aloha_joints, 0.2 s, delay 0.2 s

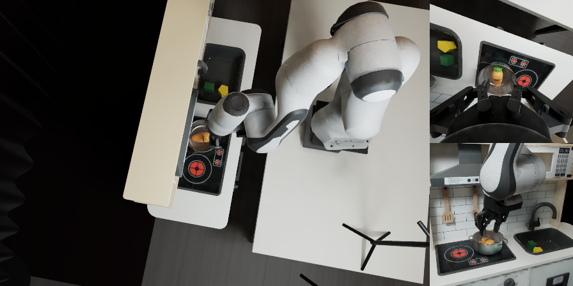R joints 7 2 10 -158 -4 173 140, 425 135 96, 22 7 -97, -27 96 0, 50. Camera 354 466 1500, 3 -21 -98, -99 -17 0
[0.114, 0.028, 0.179, -2.759, -0.071, 3.020, 2.442, 0.59]

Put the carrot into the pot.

[0.129, -0.044, 0.214, -2.813, -0.028, 3.000, 2.447, 0.88]
